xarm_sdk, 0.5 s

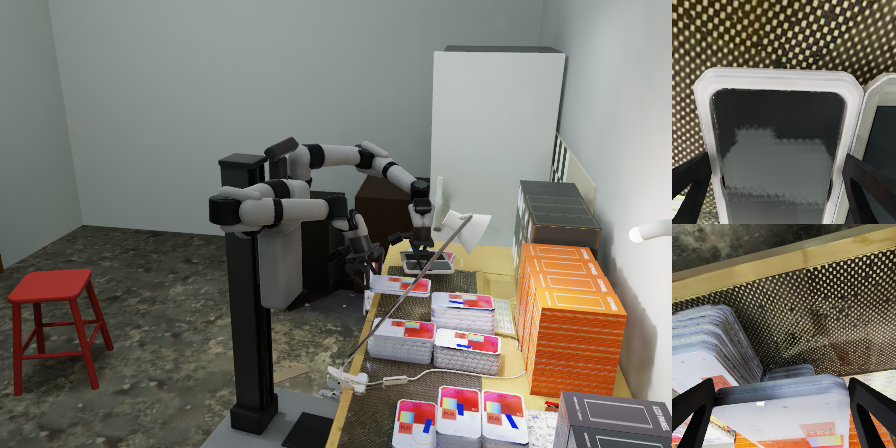R 410 -212 148, 33 -3 -94, 9 100 0, 84. L 478 135 65, 1 0 -100, -37 93 0, 84. Base. Camera 833 -1657 863, -32 88 -34, 94 34 0
right.set_servo_cartesian([410.2, -211.7, 147.8, -180.0, 19.5, 174.8])
right.set_gripper_position(793)
left.set_servo_cartesian([477.8, 135.4, 64.9, -179.9, 0.6, -158.4])
left.set_gripper_position(794)
base.move(0.0, 0.0, 0.0)

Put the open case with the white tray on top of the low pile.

right.set_servo_cartesian([400.2, -156.4, 136.8, -180.0, 17.9, 172.6])
right.set_gripper_position(693)
left.set_servo_cartesian([467.1, 185.8, 63.7, -180.1, 0.5, -163.9])
left.set_gripper_position(693)
base.move(0.0, 0.0, 0.1)
